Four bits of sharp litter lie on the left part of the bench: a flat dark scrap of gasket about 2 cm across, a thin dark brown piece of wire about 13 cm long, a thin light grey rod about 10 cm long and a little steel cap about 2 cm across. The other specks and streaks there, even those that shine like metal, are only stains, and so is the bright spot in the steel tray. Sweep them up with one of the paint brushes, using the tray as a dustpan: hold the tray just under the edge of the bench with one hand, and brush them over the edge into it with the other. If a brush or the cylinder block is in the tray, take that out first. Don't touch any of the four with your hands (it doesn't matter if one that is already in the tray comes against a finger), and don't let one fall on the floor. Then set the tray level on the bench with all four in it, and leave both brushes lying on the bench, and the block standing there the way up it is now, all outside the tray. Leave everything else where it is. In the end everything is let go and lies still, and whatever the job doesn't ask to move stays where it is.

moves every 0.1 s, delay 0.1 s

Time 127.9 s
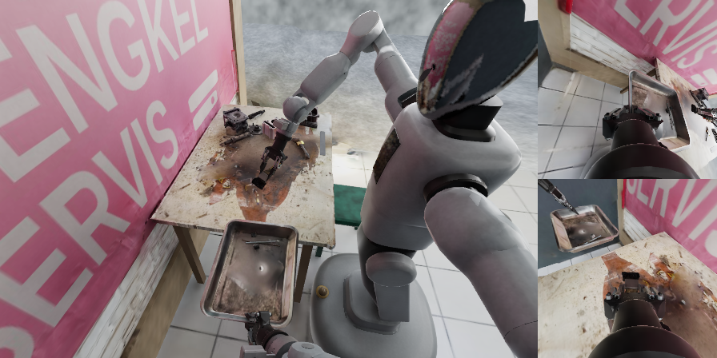C543 R489681445454580461427491568040e588563499 L480687314458572556512444582012e575586231

R495505537495510504490 L506501537
R495504535495509505490e528524512 L507501537
R496504536495509504490e527525511 L507501537
R495504536495509504490 L506500537
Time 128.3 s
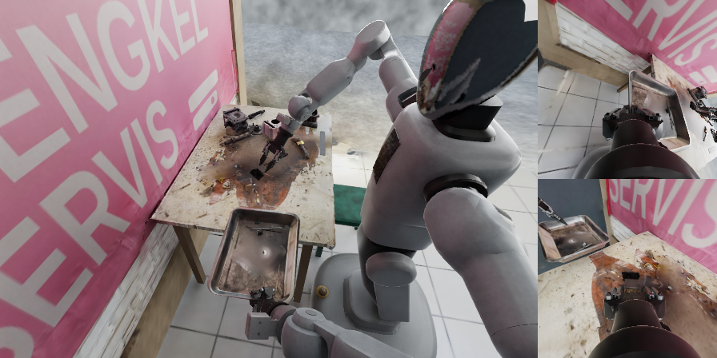C543 R487683459445574462437493578040e598571503 L482688329459572556512444582012e571593232

R494504536495509505490 L506500537
R496506536495509504490 L505499537
R497506537495509504490 L505500537
R496505537495510504490 L505500537
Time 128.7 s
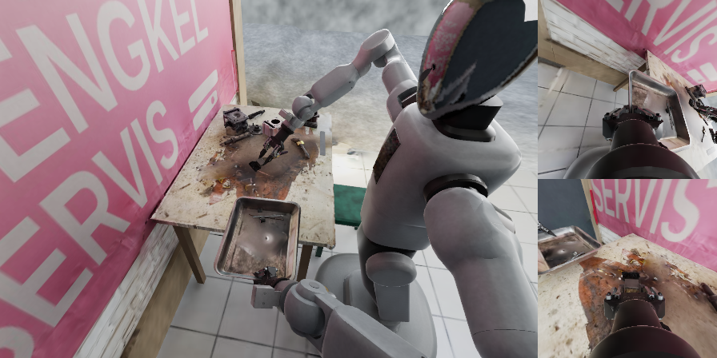C543 R485684471436568464446494584040e604577504 L484689341459572556512444582012e566601233

R497506537495510504490 L506500536
R497506536495509504490 L506499536
R496507535495508504490 L506499537e487537512
R496508534496508503490 L506500537e487539514
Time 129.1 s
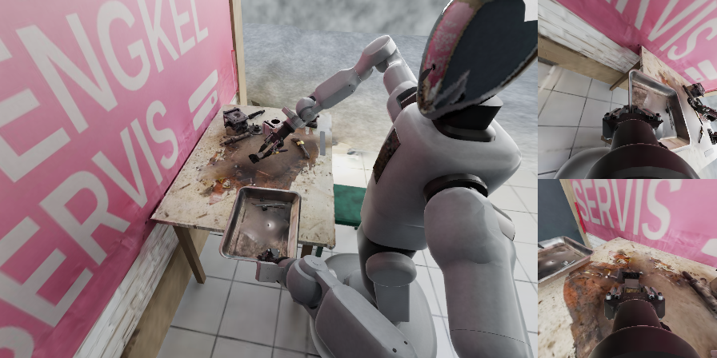C543 R484686485428561467458499591040e606582505 L486689355458572556512444582012e560613237

R498514525498506502490e492506501 L506500537
R498517515499503502490e486505500 L505500536
R499518507 L506500536
R500518505 L507501536
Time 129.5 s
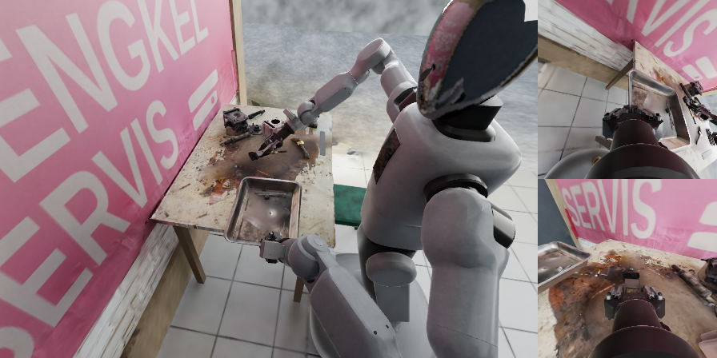C543 R484693492425558470463500593040e602583505 L488690370459572556512443582012e553628245

R500517502 L506501536
R500517502 L506501536e488535528
R500510502 L505502534e490533529
R499503502 L504501531
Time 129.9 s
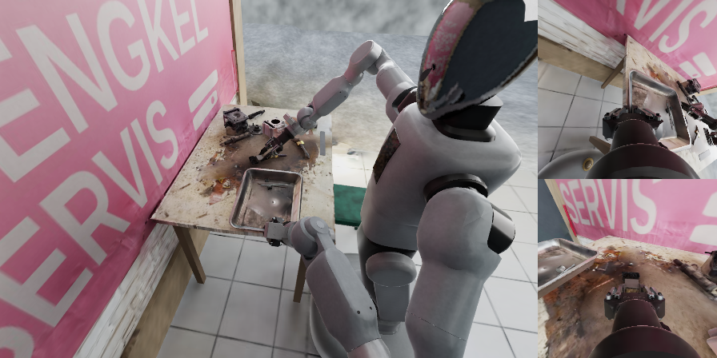C543 R484699492425559470463500593040e596584505 L491690384459572556513443581012e547640255

L502501521
L502505516
L502509513
L502509512
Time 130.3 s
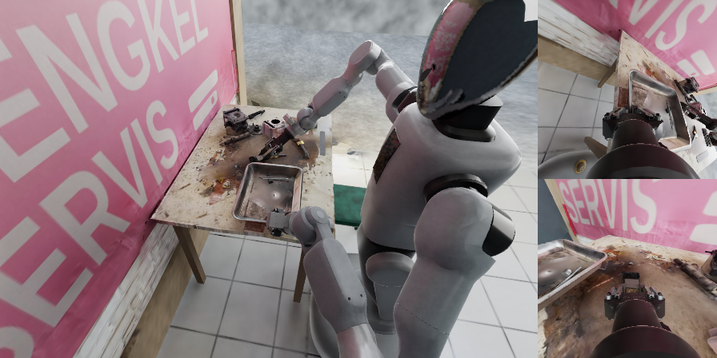C543 R484699492425559470463500593040e596584505 L492691392459571557513443581012e544647262

L501507508
L501507504
L501508501
L501508501
